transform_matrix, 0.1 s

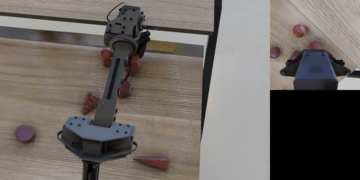R 469 -41 66, 3 0 -100, 66 -75 2, 29. Camera 65 -83 745, 43 4 -90, 8 -100 0
matrix: 0.754 0.656 0.032 0.469 0.657 -0.754 0.000 -0.041 0.025 0.021 -0.999 0.066; gripper: 0.029

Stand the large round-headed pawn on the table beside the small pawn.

matrix: 0.743 0.670 0.002 0.468 0.670 -0.743 0.001 -0.036 0.002 0.000 -1.000 0.058; gripper: 0.017
